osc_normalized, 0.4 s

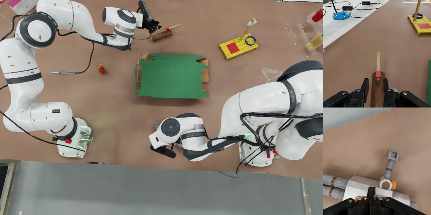R -36 -15 80, -1 -1 -100, 28 96 -1, 0. L 647 74 129, 35 -73 -59, -90 -43 1, 29. Camera -145 23 1114, 26 0 -96, 5 -100 1

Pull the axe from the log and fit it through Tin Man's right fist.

[0.019, -0.005, 0.295, 0.000, 0.004, -0.022, 0.99, 0.000, 0.000, 0.000, 0.000, 0.000, 0.000, 0.34]
